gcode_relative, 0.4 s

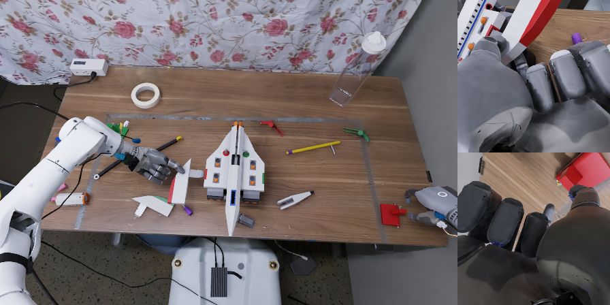R 374 -580 97, 0 -8 -100, -99 12 -1, 29, tips -39 -148 232, -36 -187 234, -13 -144 135, 8 -147 132, 28 -154 129. L 455 143 153, -55 -84 -2, 3 0 -100, 11, tips -55 155 222, -56 175 223, -25 147 126, -5 154 128, 13 161 121. Camera 149 4 947, 43 0 -90, 2 -100 1

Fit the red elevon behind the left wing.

T1 G91 G1 X0.2 Y0.6 Z-6.0 A0.1 B-0.1 C0.0 S31.1
T2 G91 G1 X0.0 Y0.0 Z0.0 A0.0 B0.0 C0.0 S0.0
